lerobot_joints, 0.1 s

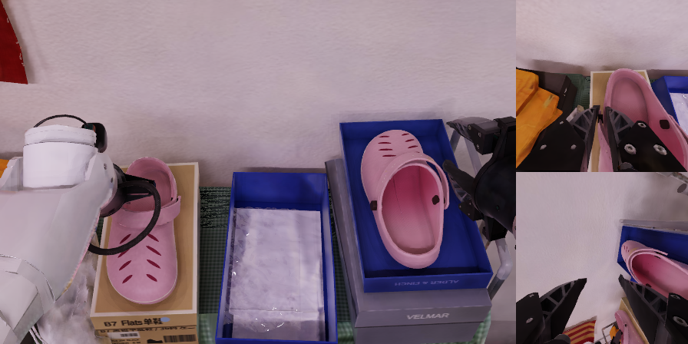R joints -36 -72 88 -90 123 7 -75, 650 -194 316, 88 29 -37, -36 -7 -93, 60. L joints -23 -70 51 -42 -149 48 14, 697 255 149, 53 0 -85, 2 -100 1, 14. Camera 177 40 861, 62 0 -78, 1 -100 0
{"right_j1.pos": -36.0, "right_j2.pos": -72.1, "right_j3.pos": 87.7, "right_j4.pos": -90.1, "right_j5.pos": 123.3, "right_j6.pos": 7.0, "right_j7.pos": -74.7, "right_grip.pos": 68, "left_j1.pos": -23.2, "left_j2.pos": -70.0, "left_j3.pos": 51.0, "left_j4.pos": -41.9, "left_j5.pos": -148.7, "left_j6.pos": 47.9, "left_j7.pos": 14.1, "left_grip.pos": 16}

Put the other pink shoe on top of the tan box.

{"right_j1.pos": -36.0, "right_j2.pos": -72.1, "right_j3.pos": 87.7, "right_j4.pos": -90.1, "right_j5.pos": 123.3, "right_j6.pos": 7.0, "right_j7.pos": -74.7, "right_grip.pos": 68, "left_j1.pos": -22.9, "left_j2.pos": -70.4, "left_j3.pos": 51.0, "left_j4.pos": -41.2, "left_j5.pos": -148.8, "left_j6.pos": 48.1, "left_j7.pos": 14.0, "left_grip.pos": 43}
